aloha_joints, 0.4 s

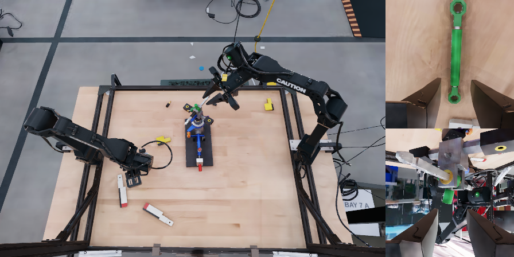R joints -38 99 88 -39 -51 139, 152 -39 265, -37 80 -48, -91 -41 2, 27. L joints -15 81 41 -51 1 -33, -54 270 35, -1 3 -100, -95 -31 0, 27. Camera -300 -2 1023, 40 2 -92, 1 -100 -2
[-0.262, 1.413, 0.711, -0.896, 0.009, -0.581, 0.34, -0.660, 1.732, 1.535, -0.678, -0.897, 2.422, 0.34]

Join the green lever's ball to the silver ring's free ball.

[-0.255, 1.473, 0.659, -0.790, 0.016, -0.570, 0.28, -0.660, 1.732, 1.535, -0.678, -0.897, 2.422, 0.35]
